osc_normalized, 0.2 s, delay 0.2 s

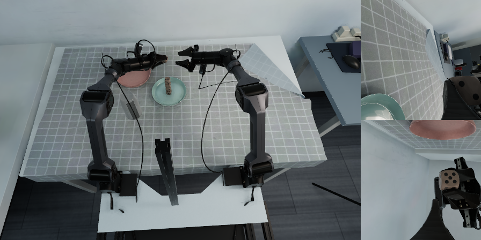R 515 -16 186, 28 92 -27, -96 26 -9, 49. L 535 66 167, 41 -87 -28, -20 -38 90, 26. Camera -196 -7 937, 46 0 -89, -4 -100 -2

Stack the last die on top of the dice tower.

[0.000, 0.000, 0.000, 0.000, 0.000, 0.000, 0.00, -0.002, -0.001, 0.001, 0.000, 0.002, 0.005, 1.00]
